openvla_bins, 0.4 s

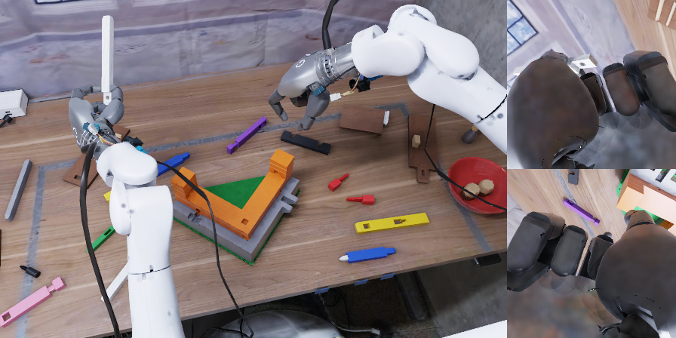R 82 -96 822, 2 59 81, 66 60 -45, 29, tips -31 -138 248, -31 -178 250, -8 -135 151, 11 -139 143, 32 -146 135. L -304 -168 830, 19 -66 73, -96 3 27, 15, tips -19 155 237, -19 177 238, 0 141 147, 18 145 139, 35 150 128. Camera 883, 0 -56 -83

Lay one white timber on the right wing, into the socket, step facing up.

93 129 119 145 125 108 81 128 128 128 128 128 128 128 128 128 128 128 128 128 128 128 164 129 134 122 122 143 0 128 128 128 128 128 128 128 128 128 128 128 128 128 128 128
